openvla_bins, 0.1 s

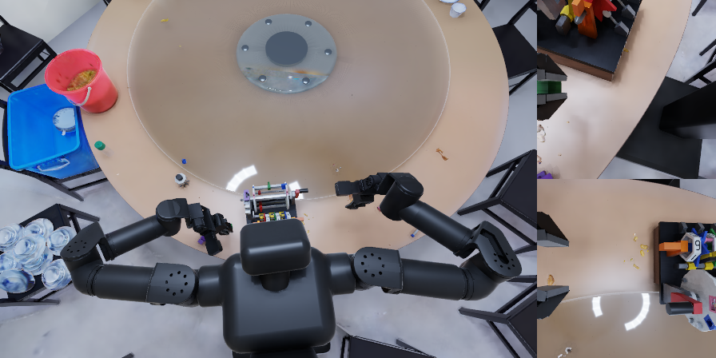R 310 80 1066, -24 34 91, -9 -94 32, 43. L -166 210 1130, 41 36 84, -84 51 18, 13. Camera 1258, -2 -33 -94

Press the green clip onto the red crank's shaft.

128 128 128 128 128 128 105 129 122 125 121 133 118 0
